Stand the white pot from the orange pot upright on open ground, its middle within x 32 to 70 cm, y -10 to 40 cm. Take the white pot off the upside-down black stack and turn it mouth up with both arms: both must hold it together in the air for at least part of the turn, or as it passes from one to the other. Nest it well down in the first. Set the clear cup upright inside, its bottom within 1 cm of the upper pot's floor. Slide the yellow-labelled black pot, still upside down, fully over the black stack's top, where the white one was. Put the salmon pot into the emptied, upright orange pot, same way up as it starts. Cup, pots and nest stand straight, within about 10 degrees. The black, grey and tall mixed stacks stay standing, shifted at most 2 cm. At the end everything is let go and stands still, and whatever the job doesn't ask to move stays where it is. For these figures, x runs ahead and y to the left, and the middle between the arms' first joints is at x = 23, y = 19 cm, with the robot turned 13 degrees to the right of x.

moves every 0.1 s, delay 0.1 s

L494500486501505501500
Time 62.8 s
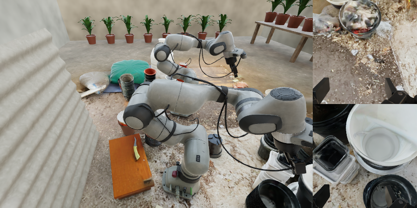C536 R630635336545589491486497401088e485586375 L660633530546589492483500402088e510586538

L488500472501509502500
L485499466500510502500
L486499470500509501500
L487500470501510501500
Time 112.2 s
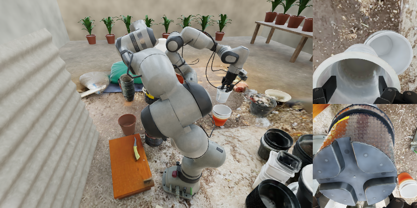C536 R509609447536593491527499596083e513569344 L638662513486599499503500400070e534568539

L494503475499508500518
L496502481499506500518
L498502490500503501518
L498501491500503501518
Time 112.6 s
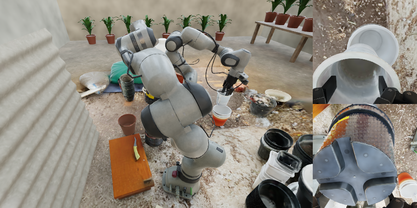C536 R509609447536593491527499596083e513569344 L635664504486599501493500400070e535568540

L498500490500503500518
L497500488500503500518
L498500491500502500518
L499500492500502500518
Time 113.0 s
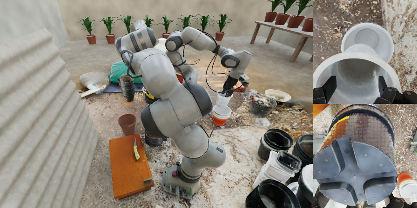C536 R509609447536593491527499596083e513569344 L634664500485599502488500401070e536567541

L499500492500502500518
L499501491499503500518
L499501493499502500518
L500500496500501500518
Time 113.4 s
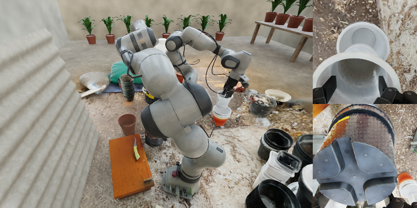C536 R509609447536593491527499596083e513569344 L633664497486599502485500401070e536567541

L500500498500500500518
L500499499500500500518
L501499499500500500518
L501499499500500500518
R499511501 L506512498500500500518
R499523501 L511526497499500501518
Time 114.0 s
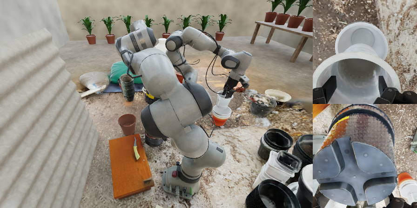C536 R509609447536593491527499596083e513569343 L633665496486599502485500401070e538566541

R499531501500501500490 L510534498499500501518
R500529500 L507530499499500500518
R499526499499500500490 L502524499500500499518
R499527500 L500526499500501499518
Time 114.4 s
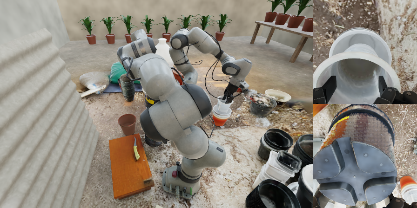C536 R509621447536593490528500596083e512570342 L636677496485599502485499401070e546563537

R500527501 L501528498500500500518
R500528501 L501528499499500500518
R500527500500501500490 L501527499499500500518
R499527500 L501527499499500500518
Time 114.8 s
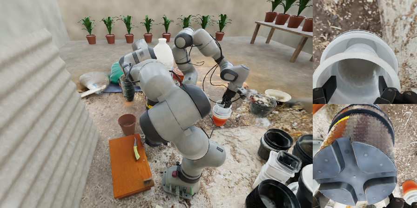C536 R509632448536592489528501596083e511570341 L636689496485599502485499401070e553561535

R499521500 L501522498500500500518
R500517500 L501516498500501500518
R500514500 L501513499500500499518
R500515500 L500514500500500499518
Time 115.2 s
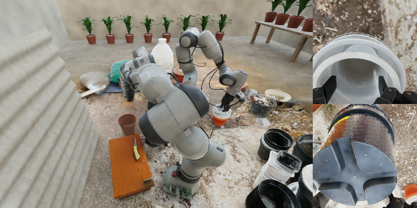C536 R509640448536592488528501596083e511571341 L636698496485599501485499401070e560559532

R500510500500500500514 L500510499500500500494
R500503500500500500506 L501504498500500500494
R500499500500501501506 L502484499500500500494
L500469500
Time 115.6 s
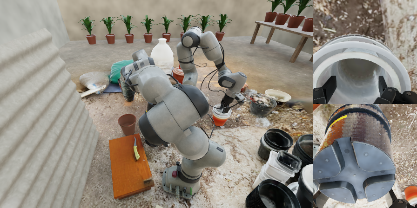C536 R509643448536592489528501596089e511571341 L636700496485599502485499401068e562559532

L499459500
L499478501
R502494499 L499482501500500500509
R503488499 L499474501500500500509
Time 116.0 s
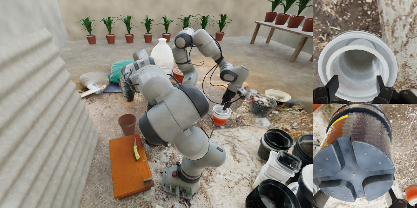C536 R509643448536593488529501596088e511571341 L636688496485599501485499401065e551561535

R503485500 L498464501500500500506
R501480500 L491460502
R499476500 L488460502
R496476500 L491472501
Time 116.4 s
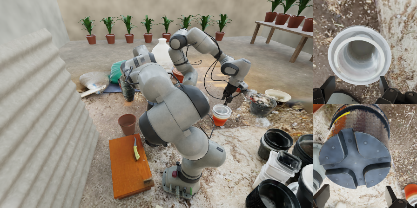C536 R509636448536593488529501596088e511571341 L634674496485599501485499401073e543564538

R496484501 L497491501
R498490502 L501506500
R499492502 L502502500
R498492501 L500498500
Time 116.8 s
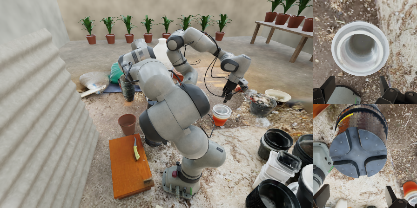C536 R508630448535593488529501596088e511570342 L633670496485599501485499401073e539566540

R498493500
R498493501
R498493501
R499494501
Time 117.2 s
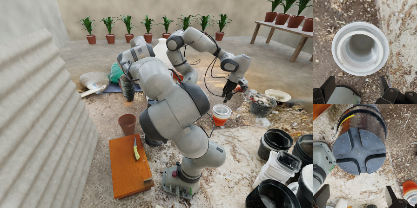C536 R507627448535593488529501596088e511570343 L633670496485599501485499401073e538566540

R500497500
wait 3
L502499502e500500499
L506497509500497500500e498500497
L511493520499494499500e496501493
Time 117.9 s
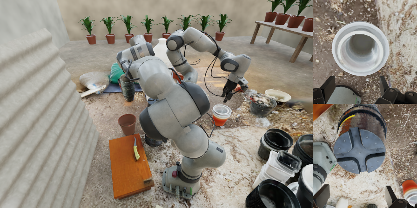C536 R506626448536593488529501596088e511570343 L633669497485599501486499401073e538566540

L515490532499491499500e494502489
L516487541500488499500e493503485
L517485550500486499500e494502481
L514483558500484499500e494502478
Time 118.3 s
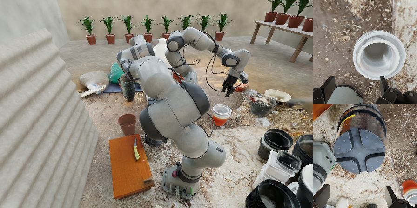C536 R506626448536593488529501596088e511570343 L640665511487599498502499400073e535567536

L508481566500482498500e494504475
L501480572500481498500e495504472
L492479576500480498500e498504469
L482479578500479499500e502504467
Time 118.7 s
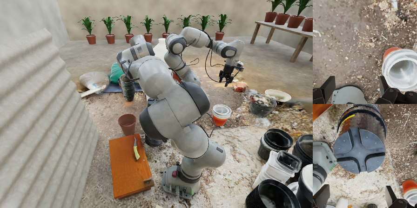C536 R506626448536593488529501596088e511570343 L643657540491599495531498405073e533569525

L472478576501478499500e504505465
L462478573501478498500e507505465
L452479568501478498500e509506464
L444480560501478499500e513506465
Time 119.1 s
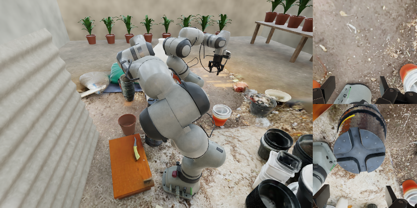C536 R506626448536593488529501596088e511570343 L630648573496600493562497422073e535570511

L440481550501479499500e517505468
L438482541501480499500e519505470
L436484531501481499500e520505472
L439485522501483500500e521504476
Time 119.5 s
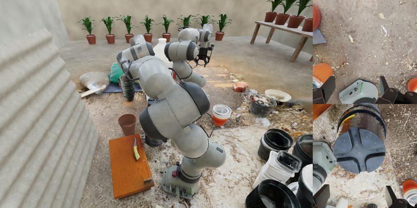C536 R506626448536593488529501596088e511570343 L604640594500600494584497446073e541573498

L445487514501485500500e520504480
L453489509501487500500e518503484
L462492504501490500500e516503488
L473494502500493500500e512502492
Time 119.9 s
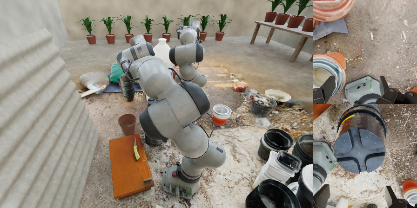C536 R506626448536593488529501596088e511570343 L581635600502600496594497467073e548575489

L485497500500496500500e507500496
L495499501e503500499
hold
hold
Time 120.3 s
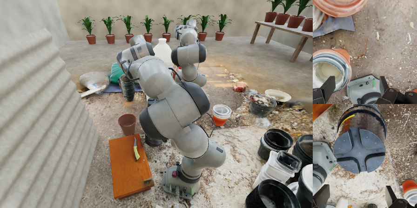C536 R506626448536593488529501596088e511570343 L575633600502600496596497472073e551575487

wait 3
L495500502500499500500e504499500
L480499507500494500500e510497500
L458498511501488500500e519494501
L438497512501484499500e525492503
L422497506501481499500e529491505
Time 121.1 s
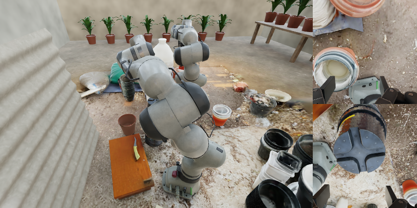C536 R506626448536593488529501596088e511570343 L563633604502600497599497485073e556573488

L410498497501478500500e531490509
L404499484501477501500e531490512
L404500470501477501500e528491514
L409501459500478501500e524491515
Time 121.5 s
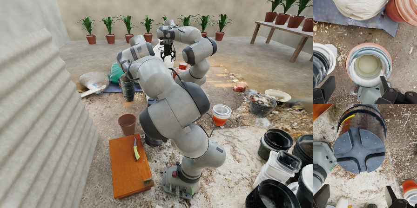C536 R506626448536593488529501596088e511570343 L524633600503600500598497520073e569570491

L420501452500480502500e519492516
L437501452499483502500e515494514
L456501459499487501500e511496510
L475501476500492501500e505497507
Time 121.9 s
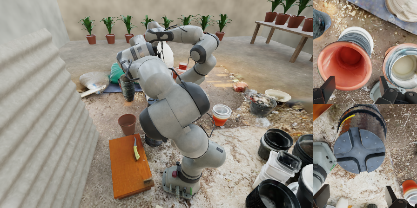C536 R506626448536593488529501596088e511570343 L492633581500600500588500547073e577567496

L491500493e501499503
hold
hold
hold
